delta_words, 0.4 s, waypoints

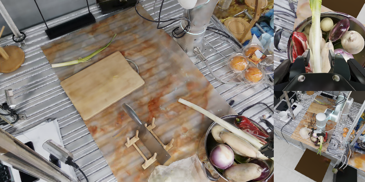R 465 789 196, 0 100 0, -62 0 -78, 42. Camera 990, 2 89 45, 100 -2 0

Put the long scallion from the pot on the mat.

R right 22 down 7 near 13 tipaway 0 open 1
